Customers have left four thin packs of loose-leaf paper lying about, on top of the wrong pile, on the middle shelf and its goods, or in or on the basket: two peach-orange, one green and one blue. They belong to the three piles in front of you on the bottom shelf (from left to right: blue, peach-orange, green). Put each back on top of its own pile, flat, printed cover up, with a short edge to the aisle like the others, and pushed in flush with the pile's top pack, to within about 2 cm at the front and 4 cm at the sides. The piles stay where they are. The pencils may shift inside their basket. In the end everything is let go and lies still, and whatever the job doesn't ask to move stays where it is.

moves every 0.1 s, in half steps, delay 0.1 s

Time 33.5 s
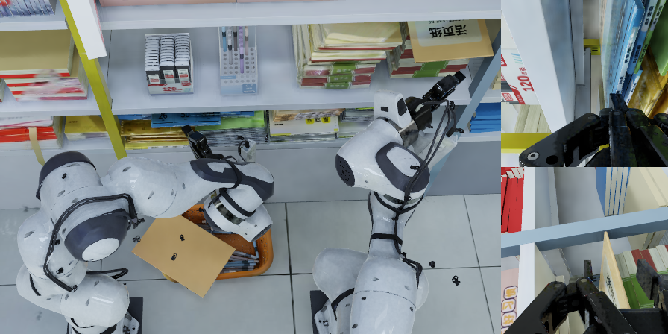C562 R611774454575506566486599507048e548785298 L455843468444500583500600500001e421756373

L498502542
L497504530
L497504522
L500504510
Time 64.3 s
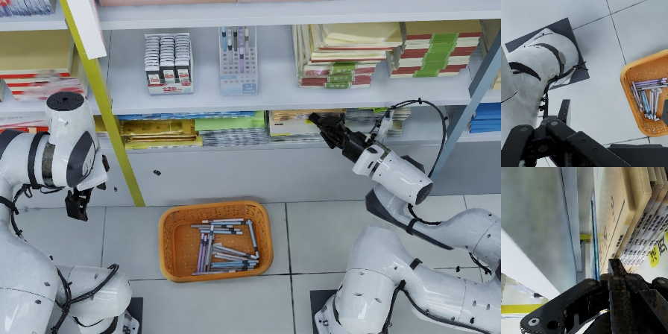C562 R538843476424501565500600499000e646837357 L407826403495598483531518593088e397775298

R502496504
R500496504
R500498504
hold
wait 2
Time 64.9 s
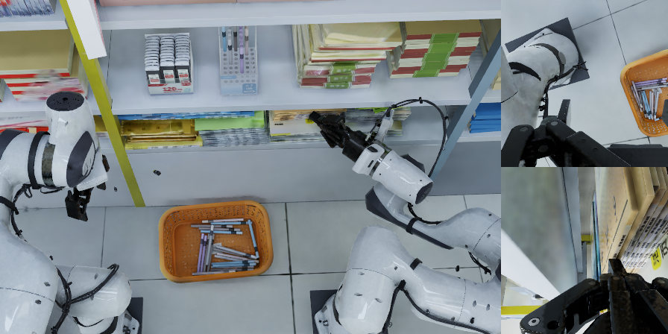C562 R538843476424500565500600499000e646837355 L407826403495598483531518593088e397775298

hold
R502500464
R501500430
R486520417494496492540
R471538431489494485540
R447552441485486481540
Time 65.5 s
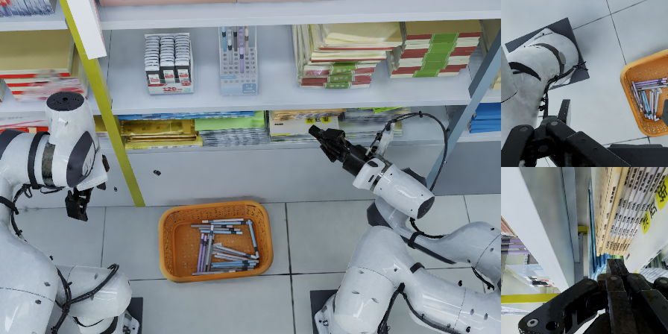C562 R535847463423507563505600496013e645831348 L407826403495598483531518593088e397775298

R441556441487484483540
R457548446491488488540
R470534454492492494540
R487516475496496498540
